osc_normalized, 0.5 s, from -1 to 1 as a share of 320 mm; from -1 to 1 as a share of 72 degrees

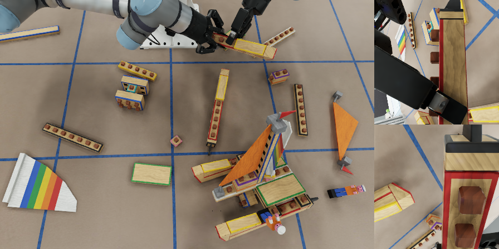R 281 168 208, -14 77 -63, -76 33 57, 32. L 296 191 217, 62 -52 -60, -45 39 -80, 44. Camera 851 -9 816, -41 6 -91, 5 100 5

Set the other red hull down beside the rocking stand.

[0.000, 0.000, -0.001, -0.003, 0.000, 0.000, 1.00, 0.000, 0.000, 0.000, 0.000, 0.000, 0.000, -0.42]
